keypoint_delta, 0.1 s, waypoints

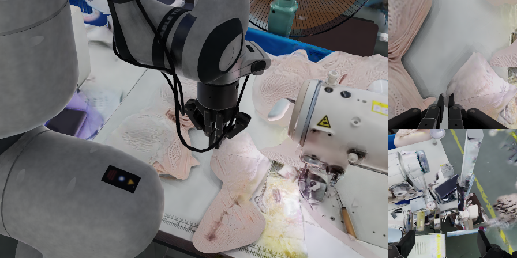R 579 321 90, 32 88 36, 75 0 -66, 89. L 52 662 616, 2 100 -3, 92 -3 -40, 11. Camera 724, 1 71 70, 100 -1 0

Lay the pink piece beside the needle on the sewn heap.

L501499501491500505510499497
